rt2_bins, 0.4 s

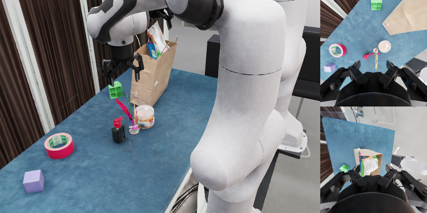R 538 -345 320, -26 -3 -97, -96 -9 26, 85. L 490 7 243, -1 0 -100, -63 -78 0, 85. Camera -86 735 764, 42 -71 -57, -87 -49 -2

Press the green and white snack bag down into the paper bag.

0 123 127 129 128 128 128 0 128 128 128 128 128 128 0
